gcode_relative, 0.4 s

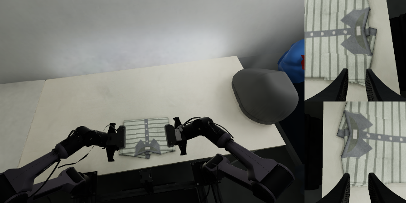R 134 -130 181, 11 47 -87, 99 6 15, 22. L 135 96 176, 11 -48 -87, -99 5 -15, 22. Camera -121 -36 968, 51 -3 -86, -8 -100 -2

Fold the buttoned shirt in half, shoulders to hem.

T1 G91 G1 X-0.4 Y0.0 Z0.0 A0.0 B0.1 C0.0 S21.5
T2 G91 G1 X-0.7 Y-0.2 Z0.1 A0.0 B0.3 C-0.3 S22.4
